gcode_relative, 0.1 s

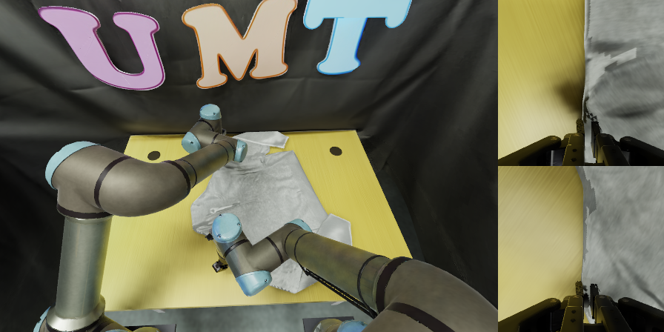R 253 26 29, 0 1 -100, 60 -80 -1, 9. L 696 99 24, -2 2 -100, -37 -93 -1, 10. Camera 15 -21 901, 61 -3 -79, -4 -100 1

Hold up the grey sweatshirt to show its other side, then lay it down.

T1 G91 G1 X-1.3 Y-4.6 Z0.6 A0.1 B-0.2 C1.3 S0.0
T2 G91 G1 X-3.7 Y4.6 Z0.4 A0.2 B0.1 C1.2 S0.2
